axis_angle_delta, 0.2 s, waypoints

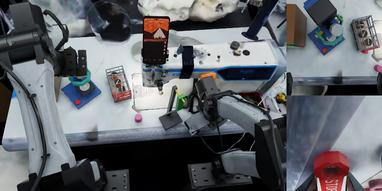R 210 -224 18, 20 -25 -95, 89 44 7, 34. L 274 254 313, 47 0 -88, 0 -100 0, 98. Camera -105 65 826, 47 -4 -88, -8 -100 0

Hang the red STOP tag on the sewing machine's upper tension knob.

right position: 0.0 0.0 0.0; rotation: -0.26 -0.29 -0.92 0.1; gripper: 3.3
